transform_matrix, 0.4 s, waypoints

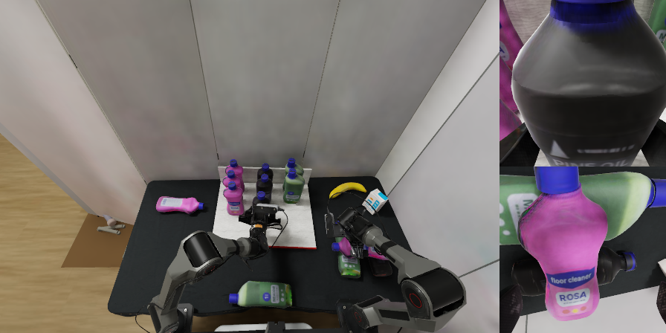R 237 -348 136, 13 -44 -89, 98 -7 17, 99. L 383 2 107, 89 -11 -45, -12 -99 0, 70. Camera -115 41 975, 65 0 -76, -2 -100 -2
right matrix: 0.142 0.982 0.125 0.237 0.897 -0.074 -0.436 -0.348 -0.419 0.174 -0.891 0.136; gripper: 0.099
left matrix: 0.448 -0.120 0.886 0.383 -0.054 -0.993 -0.107 0.002 0.892 0.000 -0.451 0.107; gripper: 0.070

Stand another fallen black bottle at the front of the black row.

right matrix: 0.071 0.993 0.098 0.230 0.849 -0.009 -0.528 -0.360 -0.524 0.121 -0.843 0.129; gripper: 0.100
left matrix: 0.347 -0.071 0.935 0.404 -0.034 -0.997 -0.063 -0.007 0.937 -0.010 -0.349 0.132; gripper: 0.030
